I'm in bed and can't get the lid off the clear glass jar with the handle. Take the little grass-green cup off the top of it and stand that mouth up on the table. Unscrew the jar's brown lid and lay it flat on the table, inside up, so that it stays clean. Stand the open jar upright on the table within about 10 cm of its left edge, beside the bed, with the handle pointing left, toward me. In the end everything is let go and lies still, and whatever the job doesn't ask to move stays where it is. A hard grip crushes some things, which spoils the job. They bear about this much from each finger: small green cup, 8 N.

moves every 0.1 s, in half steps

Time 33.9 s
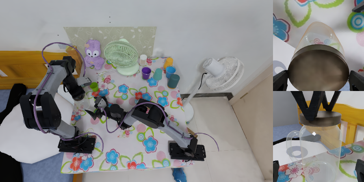C558 R435701353409498541541500591089 L421690362499600503566503425070

R497488500 L499498502500494500490
R500496500
hold
L499498502497496500514
L500498500494496500513
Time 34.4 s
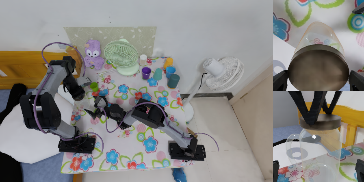C558 R435700353409497541541500591089 L421690362499600503567503426070

R500512500500500500500 L500502500496498502511
R500522500500500497500 L501506498
R500530500 L504510495
R500532500498500496500 L504510495
R500538500 L505510494
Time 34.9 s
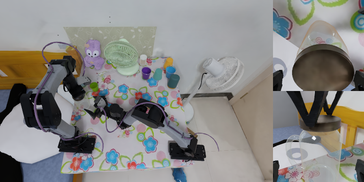C558 R435700353409496541541500591089 L421690363497600502569504427082

R500548500498500493500 L505508491
R500554500497500492500 L505508491
R500560500495500490500 L505508491
R503564500496500489500 L505508491
R503564500496500489500 L504502498
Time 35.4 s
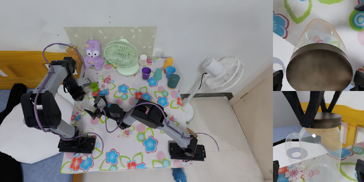C558 R435701353409497541541500591089 L420691362496600500569502427082

R503560500496500489500 L503498503
R503554500497500492500 L503498503
R501548498497500492500 L503498503
R501548498497500492500 L503498503
R503548500497500492500 L503498503
R501548498497500492500 L503498503
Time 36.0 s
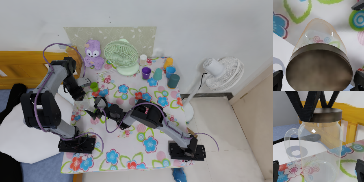C558 R435704353409499541541500591089 L421691362497600500569502427082

R503542500498500493500 L503498503
R503526500
R500506500
hold
R500496500
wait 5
L500496503
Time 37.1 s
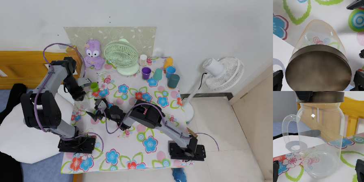C558 R435709353409501541541500591089 L421691362497600500568502427082

L500494503
L500494503501498498460
L499496502500498500460
L500498500500498500460
L500498500500498500460
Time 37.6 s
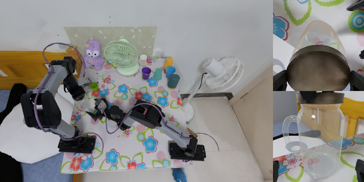C558 R435708353409501541541500591089 L421691362498600501568502427071

L499498502500498500460
L497490500500506500490
L499482502500512500490
L499482502500540500490
L499486502500566500490
R482506508500500497500 L498492496500592500490
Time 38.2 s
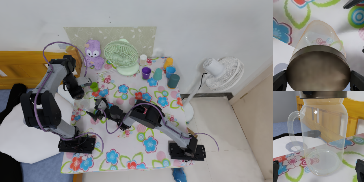C558 R435708353409501541541500591089 L421689363498600502558503418071

R466512518498502496500 L500494494497610500490
R451516526 L500494494500618500490
R447526528497502492500 L500494494500620500490
R452532525495502490500 L498496496500604500490
R456534523494502489500 L498500496500588500490
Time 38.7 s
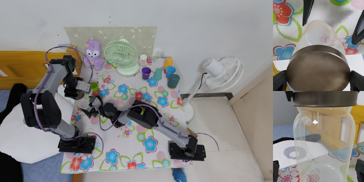C558 R425707357409498541541500591089 L420689363500600503491503400071

R459532523494502489500 L498504496500558500490
R460528521495502490500 L500510494500534500490
R474526515495502490500 L500510494498518499490
R485524505495500490500 L500510494498510499490
R494522498497500492500 L501506493498506499490
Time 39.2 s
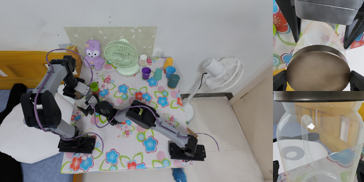C558 R420709361409501542542500591089 L420690363500600504472503404071

R494518498497500495500 L501506493
R495516496 L501506493
R495514496 L499506492
R497512497 L501506493
R497508500 L500502494
